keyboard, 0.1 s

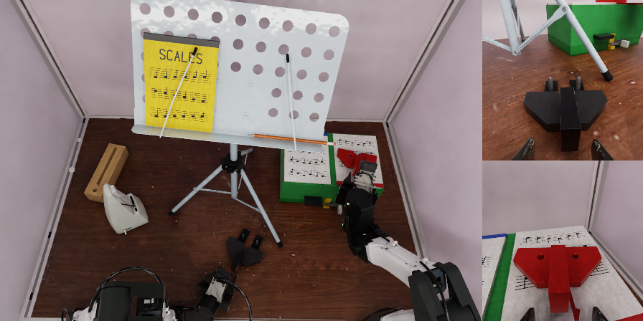R 353 945 531, 27 25 93, 96 -2 -28, 44. L -25 1070 287, 49 15 86, 86 3 -50, 45. Camera 1113, 1 85 53, 100 -1 0

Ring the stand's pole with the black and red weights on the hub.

L> a1
